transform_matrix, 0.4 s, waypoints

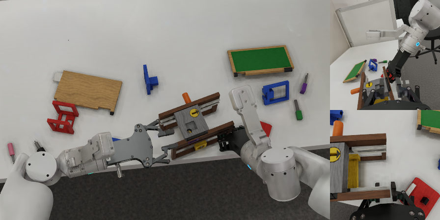R 547 -101 39, 63 19 -75, 26 -97 -2, 21. L 504 44 152, 15 -99 -4, -98 -14 -15, 21. Camera 193 89 1060, 38 -5 -92, -12 -99 0
right matrix: 0.730 0.261 0.632 0.547 0.185 -0.965 0.185 -0.101 0.658 -0.018 -0.753 0.039; gripper: 0.021
left matrix: -0.141 -0.979 0.145 0.504 -0.063 -0.138 -0.988 0.044 0.988 -0.149 -0.043 0.152; gripper: 0.021

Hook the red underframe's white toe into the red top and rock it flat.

right matrix: 0.730 0.261 0.631 0.528 0.185 -0.965 0.185 -0.108 0.657 -0.018 -0.753 0.060; gripper: 0.022
left matrix: -0.142 -0.979 0.145 0.504 -0.063 -0.137 -0.989 0.044 0.988 -0.149 -0.042 0.152; gripper: 0.022
